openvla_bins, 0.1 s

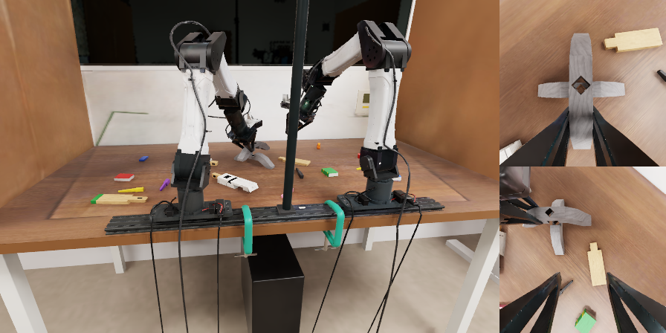R 167 -142 1025, -40 70 59, 61 -28 74, 63. L -3 -71 1042, 31 65 70, 80 22 -56, 26. Camera 378, 0 -93 -36

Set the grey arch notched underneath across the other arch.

128 128 128 128 128 128 160 128 128 128 128 128 128 36
